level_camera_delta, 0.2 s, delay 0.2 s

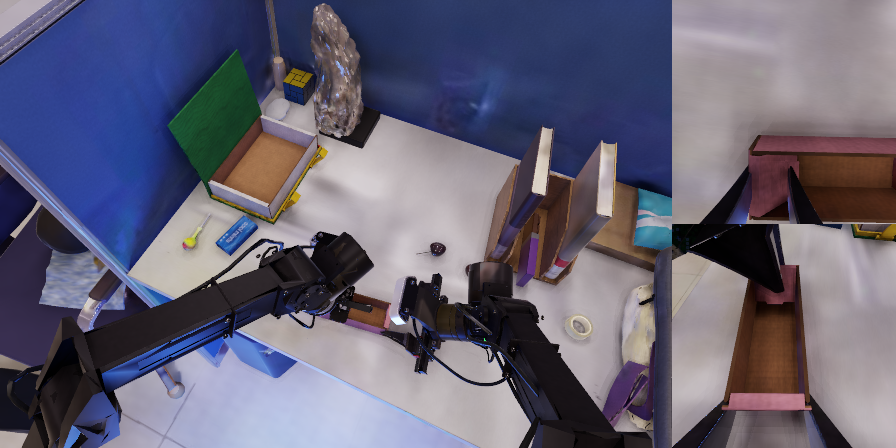R 93 726 241, -78 58 23, 28 0 96, 49. L -20 711 276, 10 94 33, 96 0 -29, 26. Camera 747, 0 86 51, 100 0 0

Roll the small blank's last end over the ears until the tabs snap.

R500500500500500500491 L500504500500499501499
